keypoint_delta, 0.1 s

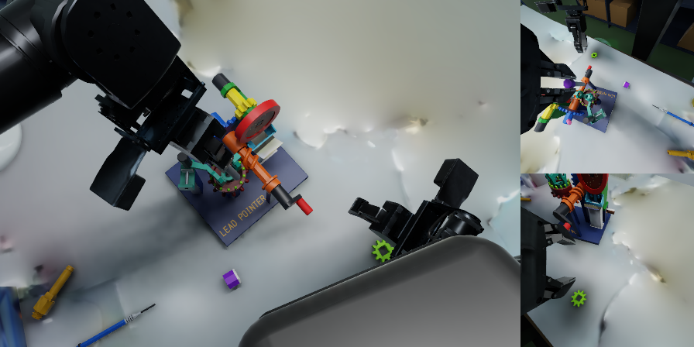R 196 766 113, -27 91 31, 78 39 -48, 68. L -63 613 181, 31 94 -12, -78 32 54, 19. Camera 907, 0 97 25, 100 0 0

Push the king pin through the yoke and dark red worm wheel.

R504513498510512494517503480 L510500500498498497468513516
